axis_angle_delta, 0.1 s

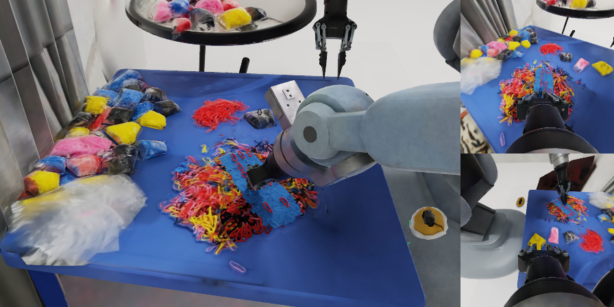R 246 -150 85, 0 57 -82, 100 0 0, 29. L 410 152 23, 31 -48 -82, -84 -54 0, 15. Camera 420 707 558, 4 -77 -64, -100 -6 1

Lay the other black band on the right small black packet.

right position: 0.0 0.0 0.0; gripper: 3.0
left position: 0.0 0.0 0.0; rotation: 0.46 -0.27 -0.85 0.1; gripper: 1.4
